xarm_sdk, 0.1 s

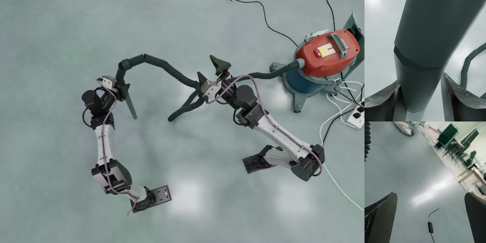R 388 -135 749, 86 47 19, 21 -67 71, 79. L 535 220 580, 71 -68 -19, -69 -72 -3, 35. Camera 0 -2 1499, 28 2 -96, -31 -94 -11
right.set_servo_cartesian([388.5, -134.7, 748.6, 75.2, -43.1, 128.7])
right.set_gripper_position(776)
left.set_servo_cartesian([535.0, 219.6, 580.3, -171.8, -79.2, -52.0])
left.set_gripper_position(340)

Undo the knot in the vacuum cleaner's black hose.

right.set_servo_cartesian([377.2, -154.9, 733.5, 76.0, -43.9, 129.8])
right.set_gripper_position(780)
left.set_servo_cartesian([543.1, 265.4, 572.0, -177.3, -75.9, -40.9])
left.set_gripper_position(0)
